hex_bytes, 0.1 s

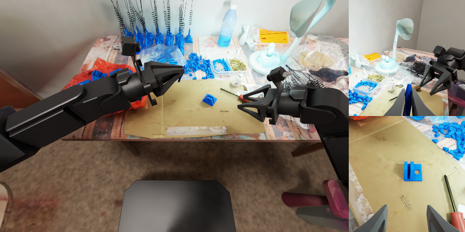R 221 355 254, -68 57 46, 56 0 83, 44. L 13 240 262, 93 -10 35, 34 -11 -93, 7. Base. Camera 445, 1 87 50, 100 -1 0

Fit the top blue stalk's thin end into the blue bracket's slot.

7FB7F882F80D80780E8F57F48018077E980B805FFF800800800
